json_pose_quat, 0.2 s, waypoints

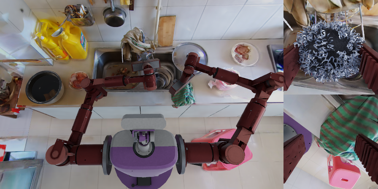R 399 -238 148, 0 0 -100, 64 -76 0, 58. L 560 -12 256, 62 6 -79, 13 -99 2, 54. Camera 12 2 1221, 32 0 -95, -2 -100 -1
{"right": {"position": [0.399, -0.238, 0.148], "rotation": [0.001, -0.939, -0.343, 0.001], "gripper": 0.058}, "left": {"position": [0.560, -0.012, 0.256], "rotation": [0.011, -0.943, -0.066, -0.327], "gripper": 0.054}}

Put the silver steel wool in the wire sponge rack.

{"left": {"position": [0.556, -0.034, 0.258], "rotation": [0.031, -0.931, -0.078, -0.356], "gripper": 0.013}}
